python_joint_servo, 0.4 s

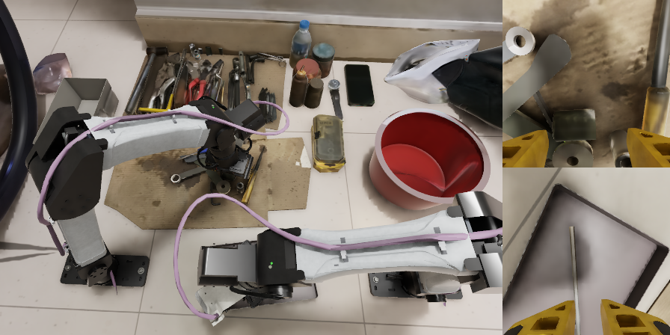R joints 92 104 78 -48 1 -37, -13 35 87, 1 28 -96, 77 61 19, 17. L joints -50 111 81 -53 -3 -35, 254 72 51, 11 -5 -99, -25 -97 2, 53. Camera -83 -6 722, 46 4 -89, 4 -100 -2
right.servo_j([1.611, 1.811, 1.355, -0.833, 0.021, -0.652])
right.gripper.move(0.017)
left.servo_j([-0.867, 1.943, 1.411, -0.924, -0.048, -0.612])
left.gripper.move(0.053)

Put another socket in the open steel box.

right.servo_j([1.609, 1.790, 1.355, -0.842, 0.020, -0.654])
right.gripper.move(0.018)
left.servo_j([-0.856, 1.990, 1.379, -0.906, -0.036, -0.611])
left.gripper.move(0.054)
